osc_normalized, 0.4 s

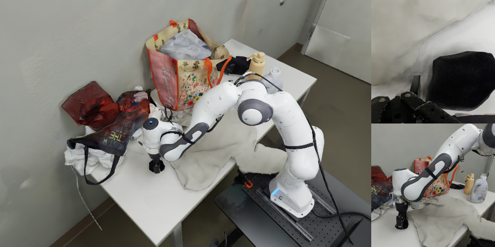R 506 419 14, 0 0 -100, -84 54 0, 88. Camera -152 770 1218, 50 -41 -76, -64 -77 0

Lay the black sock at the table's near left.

[0.001, -0.001, 0.003, 0.000, 0.000, 0.000, -1.00]
